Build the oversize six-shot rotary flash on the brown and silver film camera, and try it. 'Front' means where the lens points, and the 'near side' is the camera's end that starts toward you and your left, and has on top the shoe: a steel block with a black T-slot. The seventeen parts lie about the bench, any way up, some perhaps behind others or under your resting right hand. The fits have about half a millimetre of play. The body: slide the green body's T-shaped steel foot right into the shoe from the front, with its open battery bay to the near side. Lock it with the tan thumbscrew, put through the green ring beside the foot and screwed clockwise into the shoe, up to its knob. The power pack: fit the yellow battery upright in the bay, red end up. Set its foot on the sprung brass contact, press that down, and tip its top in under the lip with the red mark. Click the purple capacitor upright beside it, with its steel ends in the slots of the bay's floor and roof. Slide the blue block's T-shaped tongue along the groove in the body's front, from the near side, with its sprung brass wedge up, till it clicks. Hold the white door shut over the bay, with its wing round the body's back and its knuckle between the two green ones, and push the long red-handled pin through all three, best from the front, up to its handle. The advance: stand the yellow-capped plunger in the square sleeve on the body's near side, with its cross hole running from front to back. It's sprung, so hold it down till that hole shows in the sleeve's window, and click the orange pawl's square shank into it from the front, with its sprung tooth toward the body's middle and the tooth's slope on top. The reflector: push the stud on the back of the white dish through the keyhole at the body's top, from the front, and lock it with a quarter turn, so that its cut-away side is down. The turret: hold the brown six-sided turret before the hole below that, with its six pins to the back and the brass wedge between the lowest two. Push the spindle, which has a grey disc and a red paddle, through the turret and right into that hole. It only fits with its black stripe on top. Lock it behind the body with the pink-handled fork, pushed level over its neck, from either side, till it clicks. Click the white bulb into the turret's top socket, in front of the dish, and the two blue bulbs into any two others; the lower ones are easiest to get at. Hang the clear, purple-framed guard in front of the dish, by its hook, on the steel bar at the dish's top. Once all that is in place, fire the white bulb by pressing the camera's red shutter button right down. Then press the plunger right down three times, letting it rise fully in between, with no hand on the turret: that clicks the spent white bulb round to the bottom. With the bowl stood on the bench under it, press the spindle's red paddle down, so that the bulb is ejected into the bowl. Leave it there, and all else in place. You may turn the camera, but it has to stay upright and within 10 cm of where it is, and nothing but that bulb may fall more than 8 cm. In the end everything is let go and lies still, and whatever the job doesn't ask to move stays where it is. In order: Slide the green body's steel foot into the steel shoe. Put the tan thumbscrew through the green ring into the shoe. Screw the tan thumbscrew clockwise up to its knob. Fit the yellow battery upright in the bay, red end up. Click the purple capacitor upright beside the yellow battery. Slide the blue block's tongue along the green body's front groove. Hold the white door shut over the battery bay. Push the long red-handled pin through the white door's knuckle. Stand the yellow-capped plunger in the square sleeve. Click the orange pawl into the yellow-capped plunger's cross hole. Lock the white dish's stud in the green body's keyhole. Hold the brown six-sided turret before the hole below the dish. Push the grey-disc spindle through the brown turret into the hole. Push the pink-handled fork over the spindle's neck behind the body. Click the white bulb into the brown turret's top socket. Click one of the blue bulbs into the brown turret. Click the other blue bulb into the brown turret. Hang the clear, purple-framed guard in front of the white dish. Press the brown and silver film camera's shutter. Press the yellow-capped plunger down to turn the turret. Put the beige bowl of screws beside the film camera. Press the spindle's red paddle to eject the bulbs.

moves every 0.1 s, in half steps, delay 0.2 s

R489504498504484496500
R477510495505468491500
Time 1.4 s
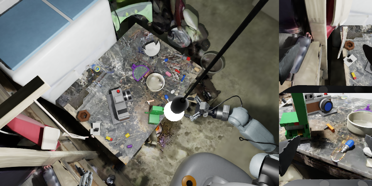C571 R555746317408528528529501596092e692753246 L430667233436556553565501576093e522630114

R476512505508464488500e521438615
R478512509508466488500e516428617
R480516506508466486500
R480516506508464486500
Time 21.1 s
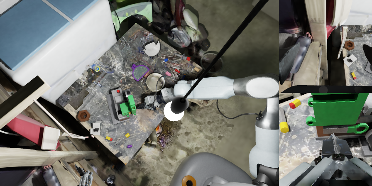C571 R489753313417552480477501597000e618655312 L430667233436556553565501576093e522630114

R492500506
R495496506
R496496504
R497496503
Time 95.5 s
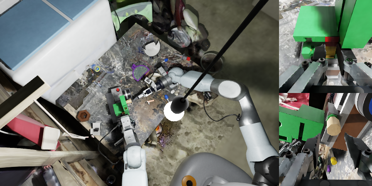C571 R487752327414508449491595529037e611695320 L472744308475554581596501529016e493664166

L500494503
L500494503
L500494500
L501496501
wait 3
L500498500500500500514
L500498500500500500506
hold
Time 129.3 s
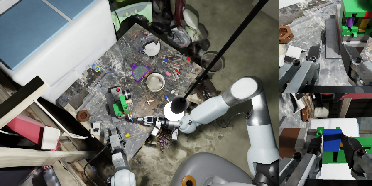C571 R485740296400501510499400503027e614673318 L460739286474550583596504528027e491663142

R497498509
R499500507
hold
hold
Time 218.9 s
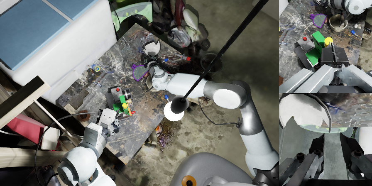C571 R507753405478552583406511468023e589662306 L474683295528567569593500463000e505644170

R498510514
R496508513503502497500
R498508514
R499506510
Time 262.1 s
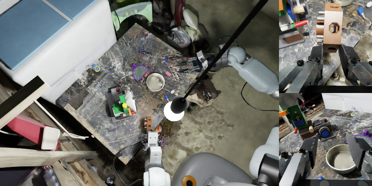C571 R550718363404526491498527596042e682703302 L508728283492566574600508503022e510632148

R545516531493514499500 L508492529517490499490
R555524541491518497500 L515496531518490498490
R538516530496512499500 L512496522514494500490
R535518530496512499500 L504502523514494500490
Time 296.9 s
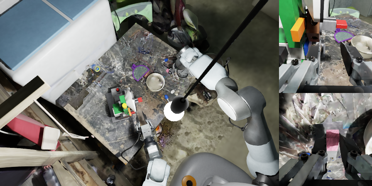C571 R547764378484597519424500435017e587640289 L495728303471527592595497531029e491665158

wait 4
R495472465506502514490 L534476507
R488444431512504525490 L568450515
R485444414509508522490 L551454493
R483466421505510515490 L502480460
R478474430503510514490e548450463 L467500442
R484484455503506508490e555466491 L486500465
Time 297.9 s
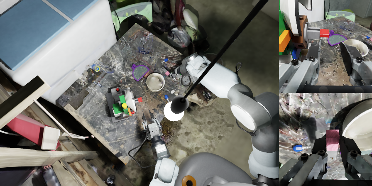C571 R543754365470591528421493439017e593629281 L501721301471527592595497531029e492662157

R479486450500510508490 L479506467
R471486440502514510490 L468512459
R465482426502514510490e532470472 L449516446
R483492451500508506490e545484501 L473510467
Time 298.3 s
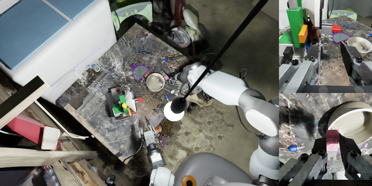C571 R538751356467588533417489445017e599623276 L495722293471526592595497531029e491662146

R479498450496508504490 L472510468
R474500443497514503490 L465514462
R465498426497516503490e514488488 L446520449
R482500452499508501490e533496512 L468512470
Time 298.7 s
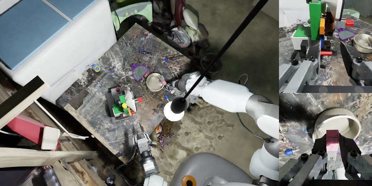C571 R534750346467588535413486453017e603620273 L488724285471527592595497530029e491664137

R479506450496508502490 L468510470
R478510441496514499490 L461512463
R469514425494514497490e496504504 L445520451
R483510454497508497490e516508526 L467512471
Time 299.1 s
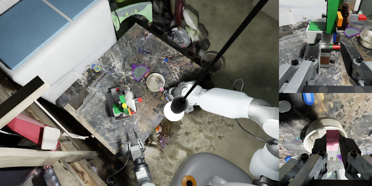C571 R529750335470588536409484462017e605619273 L481727277472527592595497530029e491666128

R480514451494508497490 L487504491
R480520443494512495490
R471522429493512493490e478514512
R482512458496508496490e501516528
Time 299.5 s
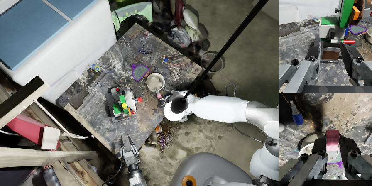C571 R525754324476591535405486471017e603621274 L476728274471527592595497531029e492667123

R480514457494508497490
R481520447494512495490
R475524433493510490490e465522514
R475524439494510489490e465530525
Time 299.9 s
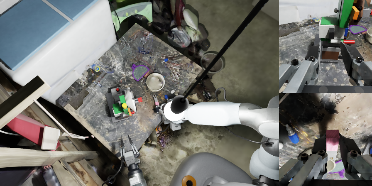C571 R522757314482593533403488479017e599624277 L476728274471527592595497531029e492667123

R470528439491510492490
R473526450493506493490
R480522462496506493490
R486516474498506496490e485532530
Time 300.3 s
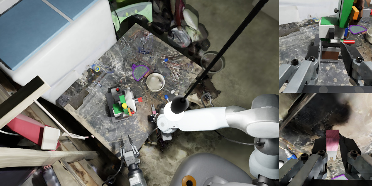C571 R518763302491595528401495486017e592629279 L476728274471527592595497531029e492667123

R488514478498502496490e493534540
R489516479496504496490
R490514482
R494516489e494522521
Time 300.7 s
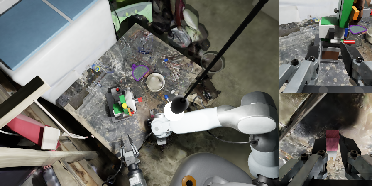C571 R516766298495596527401498489017e588634283 L476728274471527592595497531029e492667123

R497518492e500526530
R500520492496502499490
R498510493
R499508499
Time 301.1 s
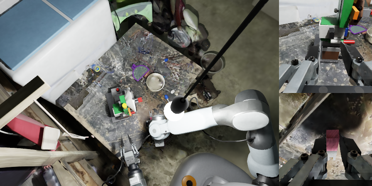C571 R515769296496596527401499490017e586638286 L476728274471527592595497531029e492667123

R499510499e501518520
R501514499e501522523
R500514497
R500508497
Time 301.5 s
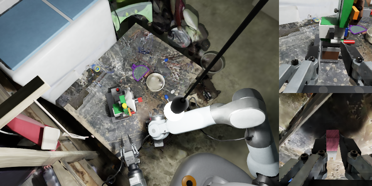C571 R515772296496597526401499490017e586640288 L476728274471527592595497531029e492667123

hold
hold
hold
R500500500501500501514
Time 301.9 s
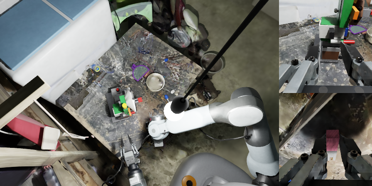C571 R515773296496597526400499490017e586641289 L476728274471527592595497531029e492667123

R500500500500500500513
R503500497501500499511
R501500499500500500505
hold
hold
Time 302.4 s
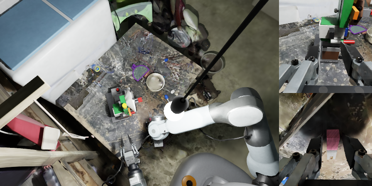C571 R514772296496596527400498490029e586641289 L476728274471527592595497531029e492667123

hold
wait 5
R501472493
R501444484
R497428483
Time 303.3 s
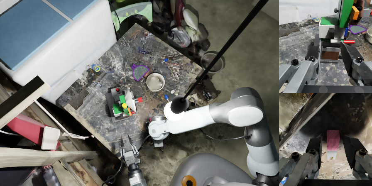C571 R515771295497596526400499491029e587640289 L476728274471527592595497531029e492667123

R500430486501500499500
R500430492
R496426493e528482499
R494422495500502500500e530484500
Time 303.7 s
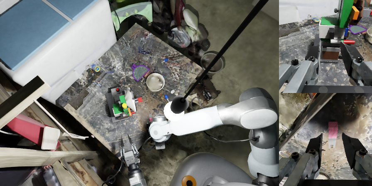C571 R516758292498596526400500491029e592634286 L476728274471527592595497531029e492667123

R493450496
R491448497 L519520506497504500511
R500438497 L539540514494506497511
R493420496500502503500 L550554517491508495509
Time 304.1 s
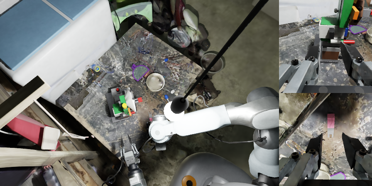C571 R516744291499597526400502491029e597630285 L479730275473528592596497529034e491667125

R493444499 L536540509494506495500
R493446499 L533538509493506496500
R498436496 L540548513491506497500
R493420496 L550554517491508497500
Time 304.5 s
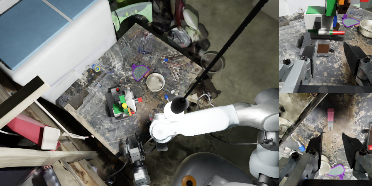C571 R516733290499597526400501492029e601627283 L487738278478533592597496525039e490668131

R493444499 L533538509494504497500
R496446499e512476470 L531538510494504497500
R500436494e514472461 L540546513491504497500
R494418500 L550554517489506498500
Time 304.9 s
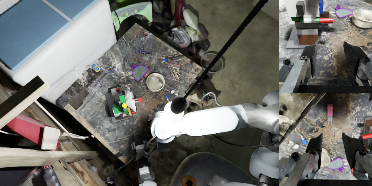C571 R516721288499597525400501492029e604623279 L494746281482537591598496521039e489669138

R494446503 L533534509493504499500
R496448499502498504500 L531534510496504499500
R500436494e517478467 L539544514493504499500
R494424495502498504500e517474458 L549550515492504500500
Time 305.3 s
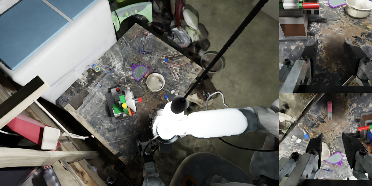C571 R516709288498597525400501491029e606619274 L502754284485542589598497518039e488671146

R494442503 L531534510494502500500
R497474503 L527528509494504500500
R499494501 L522526509
L523526508496502502500
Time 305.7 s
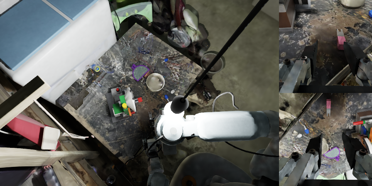C571 R516700287496596526400499490029e608617270 L509760286487546588599498515039e488673152

Re501492482 L520524505
Re499490480 L513518504497500500500
R500496506 L511516502
R500498503 L509514503497500500500
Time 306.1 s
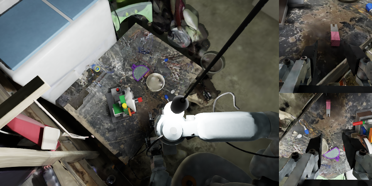C571 R516700287497596526400499490029e608616269 L513764287488548587599499514039e488674157

L511514502
L509512503497500500500
L509512503
L504508501
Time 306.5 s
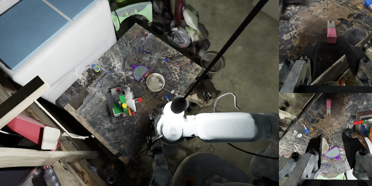C571 R516700287497596526400499490029e608616268 L515766288488549587599500514039e488675159

L501506499
hold
hold
hold
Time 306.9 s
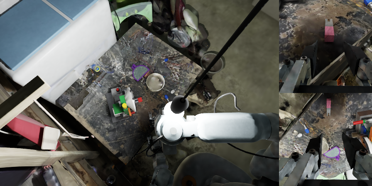C571 R516700288497596526400499490029e608616268 L515767288488549586599500514039e488676161

hold
L498512520500502500500
L494522541
L489526553499502499500
L487524549
L487514532
L495508517
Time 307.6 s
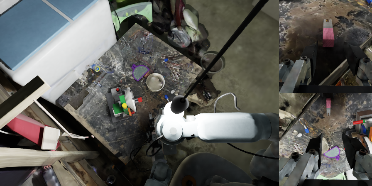C571 R516700288497596526400499491029e608616268 L514772297490550586599499512039e489679166

L498504511e496520499
L502502507e496518496
hold
L496498502500500500461
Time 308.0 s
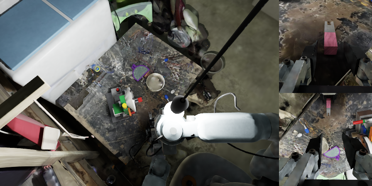C571 R516700288497596526400499491029e608616268 L514774299490550586599499512039e489682168

L497500500500500500461
L497498500500500500470
L500498500500500500484
L500500500500500500483
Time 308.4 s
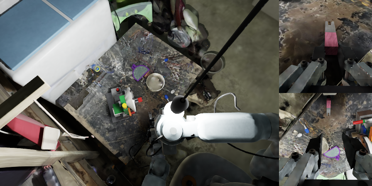C571 R516700288497596526400499491029e608616268 L514773299490550586599499512018e489683168

L499500501500500500483
L499486501
L500474500
L501454501
L501444501
L500460503
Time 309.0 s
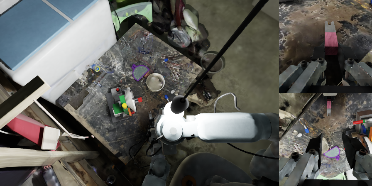C571 R516700288497596526400499491029e608616268 L514770299490550586599499512018e489681167

L500484500
hold
hold
hold
